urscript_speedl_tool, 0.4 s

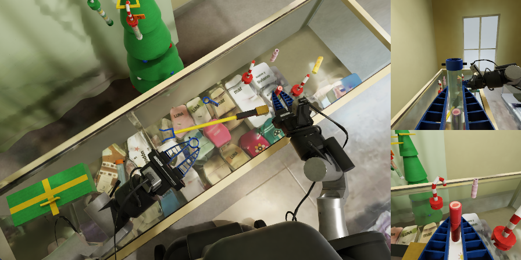R 269 857 348, -33 26 91, 94 0 34, 15. L -6 693 136, 76 -17 62, 63 0 -77, 22. Camera 910, 0 97 25, 100 0 0

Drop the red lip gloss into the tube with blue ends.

speedl(in_tool([0.063, 0.001, -0.013, 0.00, 0.01, 0.00]), a=5) # right
rq_move(255) # right
speedl(in_tool([0.000, 0.000, 0.000, 0.00, 0.00, 0.00]), a=5) # left
rq_move(255) # left
